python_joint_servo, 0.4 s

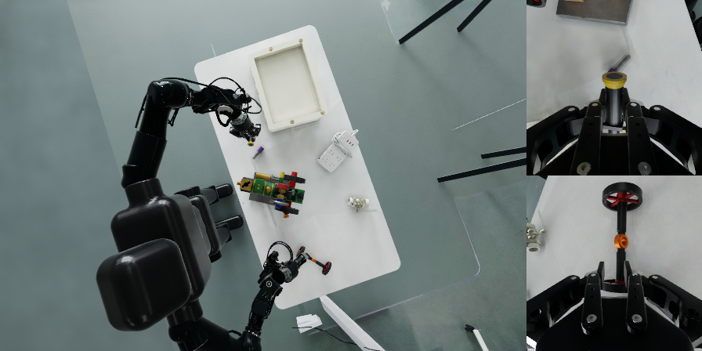R joints 29 -37 25 93 131 26 37, 409 -265 63, 64 0 -77, -63 -57 -53, 30. L joints -75 53 28 -76 -29 -23 29, 353 298 119, 14 -43 -89, -92 27 -28, 21. Camera 334 84 1414, 1 4 -100, 95 -32 0
right.servo_j([0.509, -0.638, 0.441, 1.619, 2.279, 0.454, 0.640])
right.gripper.move(0.030)
left.servo_j([-1.301, 0.917, 0.494, -1.318, -0.501, -0.409, 0.505])
left.gripper.move(0.021)

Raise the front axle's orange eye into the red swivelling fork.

left.servo_j([-1.326, 1.029, 0.531, -1.432, -0.739, -0.533, 0.508])
left.gripper.move(0.000)
